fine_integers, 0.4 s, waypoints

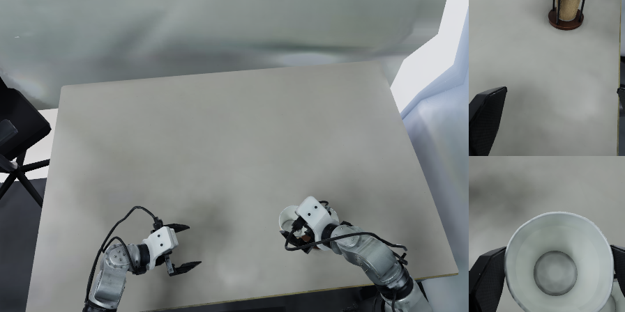R 325 -127 223, 57 51 -64, 69 -73 3, 71. L 300 112 187, 23 -84 -49, -96 -27 1, 81. Camera 71 17 1042, 47 -3 -88, -9 -100 -2
32452,-12680,22274,-24229,-9831,-11441,7112,30038,11172,18724,18204,-13819,10550,8131

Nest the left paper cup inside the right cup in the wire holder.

35511,-21634,22014,-26089,-6317,-11998,6926,30035,11166,18731,18193,-13800,10549,8200
